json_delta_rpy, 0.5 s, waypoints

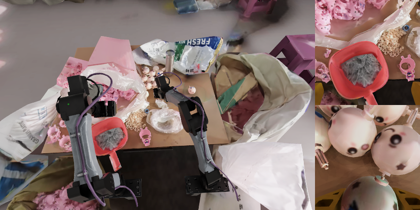R 568 -16 24, 64 11 -76, 17 -98 0, 43. L 272 256 313, 48 -2 -88, -1 -100 2, 93. Camera -119 24 936, 54 -2 -84, -5 -100 -1

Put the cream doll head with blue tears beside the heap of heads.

{"right": {"position": {"x": 4.0, "y": -1.1, "z": 0.0}, "rotation": {"roll": -0.1, "pitch": -0.4, "yaw": -0.4}, "grip": 0.00}}
